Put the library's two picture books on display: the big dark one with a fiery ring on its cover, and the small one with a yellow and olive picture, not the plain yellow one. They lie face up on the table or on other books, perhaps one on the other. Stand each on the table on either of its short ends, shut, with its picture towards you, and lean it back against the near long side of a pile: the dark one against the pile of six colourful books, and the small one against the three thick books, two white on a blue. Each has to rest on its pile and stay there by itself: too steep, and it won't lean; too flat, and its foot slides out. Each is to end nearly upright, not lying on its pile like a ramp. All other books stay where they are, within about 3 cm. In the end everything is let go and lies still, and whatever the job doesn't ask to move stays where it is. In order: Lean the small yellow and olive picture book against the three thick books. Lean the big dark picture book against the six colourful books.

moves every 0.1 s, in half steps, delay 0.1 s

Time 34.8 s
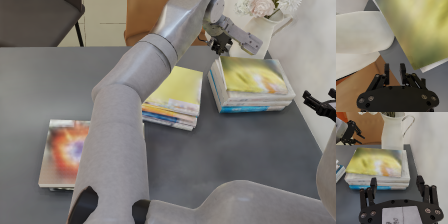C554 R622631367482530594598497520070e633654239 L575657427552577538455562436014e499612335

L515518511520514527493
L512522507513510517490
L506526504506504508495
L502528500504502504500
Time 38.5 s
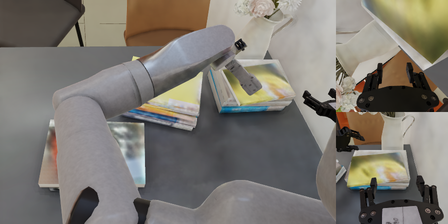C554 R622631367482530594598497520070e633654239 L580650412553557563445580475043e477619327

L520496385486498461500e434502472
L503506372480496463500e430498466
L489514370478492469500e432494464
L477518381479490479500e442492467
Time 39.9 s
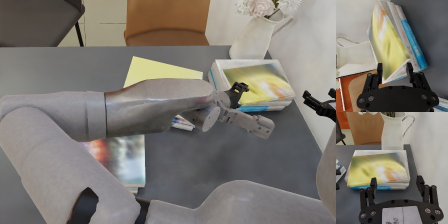C554 R622631367482530594598497520070e633654239 L578652376565545562480588457043e458619317

L507530490516492495500
L504534494514492497500
L502524502522488495500
L504534496518490495500
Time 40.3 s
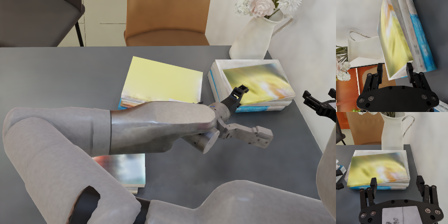C554 R622631367482530594598497520070e633654239 L579656376562531572488595470043e461626315

L506532496518490495500
L504526500522488495500
L506526496518490495500
L508522500520490495500
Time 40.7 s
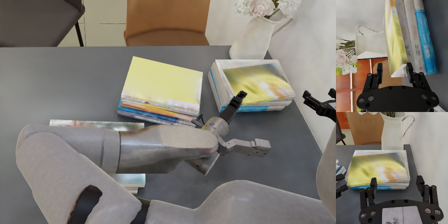C554 R622631367482530594598497520070e633654239 L580659376557517580494598484043e466633311

L510512503524488495500
L512514499518490497500
L510512501508494500500
L506508506
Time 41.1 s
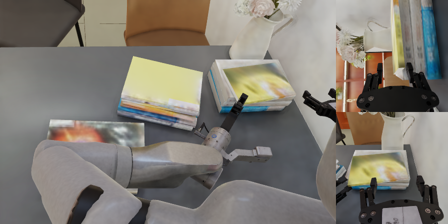C554 R622631367482530594598497520070e633654239 L582661376552505585498600496043e471639308

L505502510
L507500510e506508494
L507498510e506508492
L504502508
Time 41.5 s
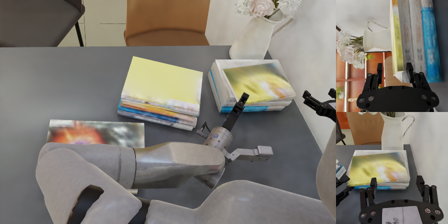C554 R622631367482530594598497520070e633654239 L583661378552504586498600497043e473640308

L505502510
L507502510
L505500510
L505500510
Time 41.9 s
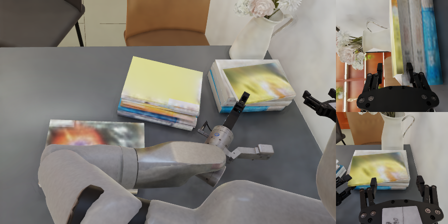C554 R622631367482530594598497520070e633654239 L584661379552504586497600496043e474641308

L505500510
L507500510
L504500508
L502500504500500500460
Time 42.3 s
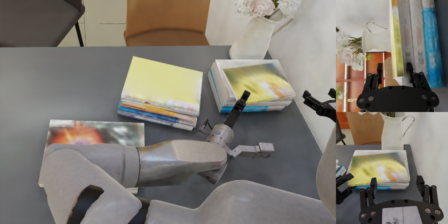C554 R622631367482530594598497520070e633654239 L584661381552504586497600497043e475641308

L502500502500500500460
L502500502500500500469
L502500502500500500489
L502500502500500500489
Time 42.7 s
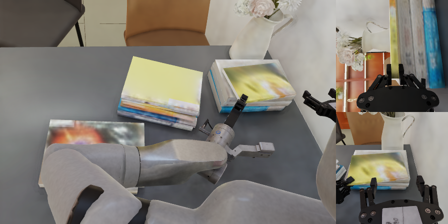C554 R622631367482530594598497520070e633654239 L584661381551504586498600496012e475641308

L500500502500500500489
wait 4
L500490500
L500480500
L500474500502514504490
L500470500506526508490
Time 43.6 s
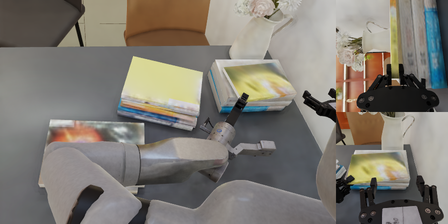C554 R622631367482530594598497520070e633654239 L585660381555506583496600495012e473638310

L494466504511528511490
L496466502511528511490
L498464502511530511490
L498464502511530511490
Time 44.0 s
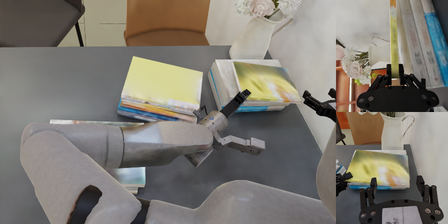C554 R622631367482530594598497520070e633654239 L585655381571508570487599502012e464629314

L496464502511530511490
L496466502511528511490
L496468504511528511490
L496470504509528512490
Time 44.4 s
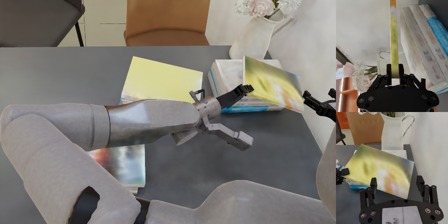C554 R622631367482530594598497520070e633654239 L585650380584511553480597511012e459621316

L494478506506516506490
L496486506
L500494500
L502494500
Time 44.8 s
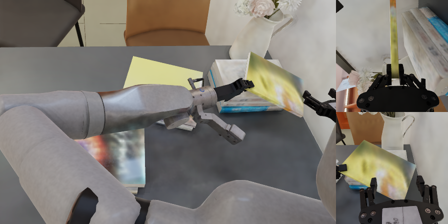C554 R622631367482530594598497520070e633654239 L584648381587512548478597515012e457617317

L502494498
hold
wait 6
L506494500506504500490e504498504
L524476497518516503490e513488517
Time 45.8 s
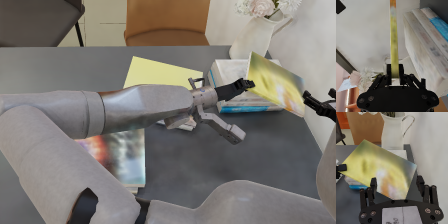C554 R622631367482530594598497520070e633654239 L584646381588510547479596517012e458616319

L547458489534530508490e526474535
L561446481549544511490e537456548
L563452473555554521490e545440556
L547470477558558533490e551424557
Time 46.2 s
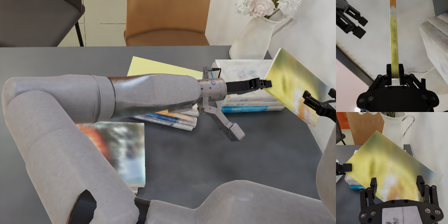C554 R622631367482530594598497520070e633654239 L596638375598509520482583552012e464608326

L525486489558558541490e553408553
L495502512555552551490e553398545
L466508538549542557490e550394533
L445500561543528558490e543398520
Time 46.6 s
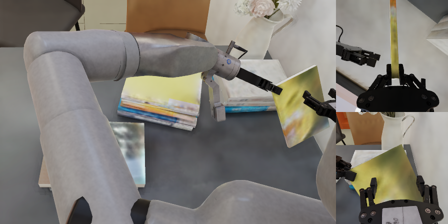C554 R622631367482530594598497520070e633654239 L595640373590541489487551585012e473591334

L436488570535518552490e537410510
L444478565526508541490e528428502
L463482548515502525490e518456501
L485490523507500510490e508482500
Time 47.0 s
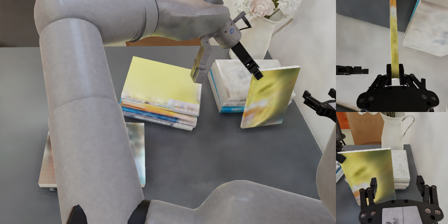C554 R622631367482530594598497520070e633654239 L584637384573568492484529594012e479577336

L496498508
hold
L500498504
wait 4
L500504504
L498506506502500502490
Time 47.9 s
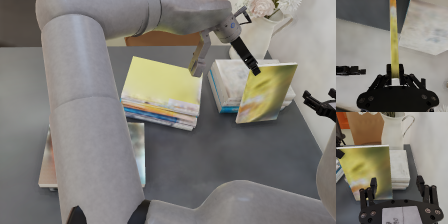C554 R622631367482530594598497520070e633654239 L584637385572569493483528594012e480575336

L498508506
L498510506502500504490
L500510506
L500510504502502504490
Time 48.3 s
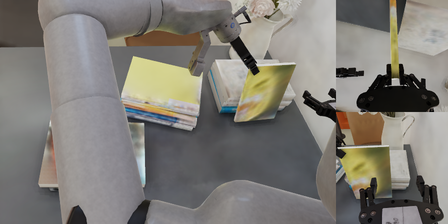C554 R622631367482530594598497520070e633654239 L584639386571570493482527595012e481575337

L498510504
L498510504502502502490
L498510506502502502490
L498510506502502504490
